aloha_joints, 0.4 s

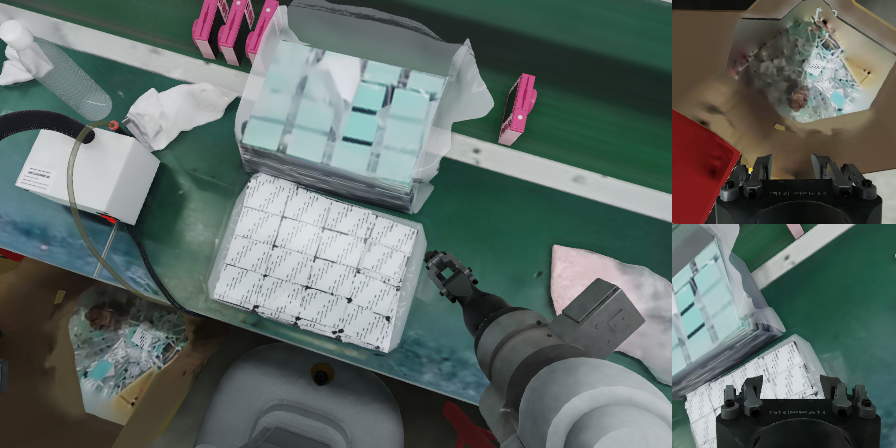R joints -5 30 -47 135 146 12 70, 379 -111 190, 41 23 -88, -39 -83 -40, 62. L joints 58 12 64 -119 -26 37 -12, 50 554 -26, 5 34 -94, -93 -32 -17, 44. Camera 276 2 755, 21 7 -98, 31 -95 -1
[1.013, 0.208, 1.110, -2.082, -0.462, 0.646, -0.209, 0.43, -0.094, 0.526, -0.827, 2.354, 2.553, 0.207, 1.224, 0.61]

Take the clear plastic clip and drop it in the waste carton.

[1.050, 0.338, 1.056, -2.183, -0.458, 0.615, -0.185, 0.44, -0.094, 0.526, -0.827, 2.354, 2.553, 0.207, 1.224, 0.62]
